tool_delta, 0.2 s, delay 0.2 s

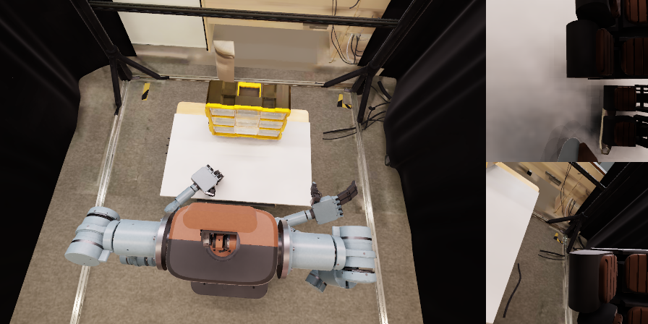R 397 1093 278, 5 63 77, -100 0 6, 145, tips -79 -43 124, -125 -204 91, -101 -217 86, -14 -82 62, 5 -92 53. L -130 1318 357, -11 99 -4, 39 8 92, 20, tips -71 82 101, -70 109 105, -48 121 105, -12 82 60, 8 92 53. Camera 1327, 2 94 34, 100 -2 0

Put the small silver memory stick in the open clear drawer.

R500500500t500500500l500500500 L501483502498502518504t500500500i500500500m500501500r500500501l500500500
